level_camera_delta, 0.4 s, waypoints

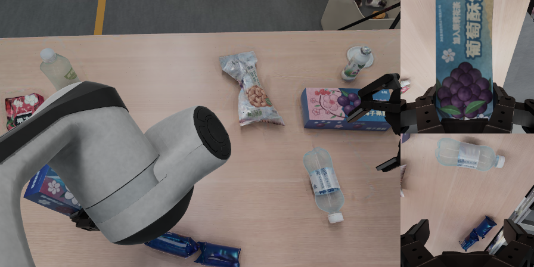R 275 511 210, -38 91 -15, 35 -1 -94, 85. L -210 586 131, -68 73 -8, -9 -19 -98, 53. Camera 772, 0 91 41, 100 1 0

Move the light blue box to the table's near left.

R500500500 L407546556514514455500
